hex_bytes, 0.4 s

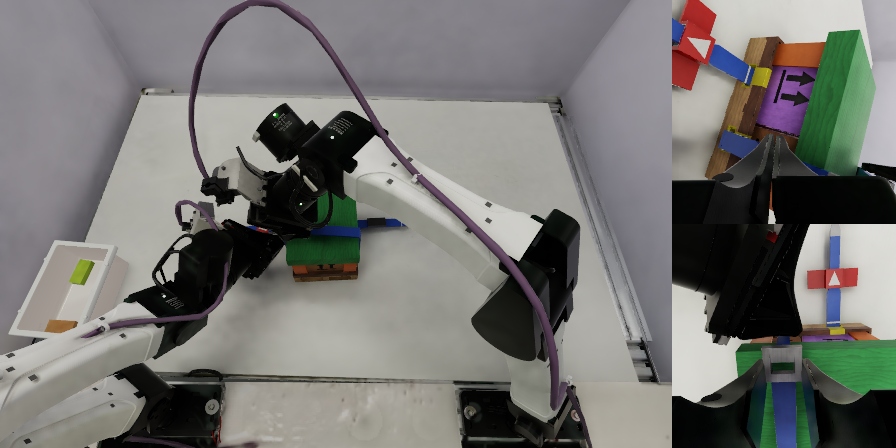R -90 539 269, -55 83 -2, -4 0 100, 28. L -114 612 279, 31 50 81, 49 -81 31, 0. Camera 706, -1 89 45, 100 1 0

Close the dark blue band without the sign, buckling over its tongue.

79C81E7EE7F780580CCEA7B7846815800800800FFF
